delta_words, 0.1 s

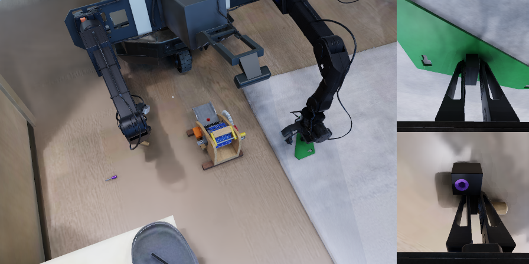R -232 1107 647, 6 99 12, 96 -2 -29, 10. L 426 1103 636, 17 98 5, -29 0 96, 14. Camera 1129, 0 86 52, 100 0 0

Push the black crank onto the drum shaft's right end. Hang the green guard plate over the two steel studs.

R tipaway 0 close 10 L tipaway 0 close 13
